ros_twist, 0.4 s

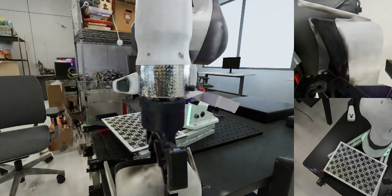R 226 294 54, -1 1 -100, 16 99 1, 88. Camera 349 528 273, -36 -91 -21, -93 36 0

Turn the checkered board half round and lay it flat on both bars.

twist: {linear: {x: 0.054, y: -0.071, z: 0.136}, angular: {x: -0.13, y: 0.12, z: -0.44}}
gripper: {position: 0.088}
